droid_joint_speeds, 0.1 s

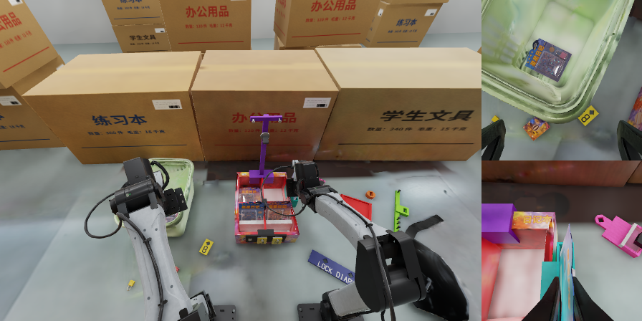R joints 11 88 60 -17 9 7, 421 -145 145, 71 -2 -70, 0 -100 3, 11. L joints 25 73 87 -78 1 2, 247 313 273, 42 17 -89, 38 -92 0, 95. Camera -71 69 822, 68 1 -73, -1 -100 -2

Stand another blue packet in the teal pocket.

[0.05, -0.23, 0.05, -0.15, 0.04, 0.05, 0.89, 0.00, 0.00, 0.00, 0.00, 0.00, 0.00, 0.02]
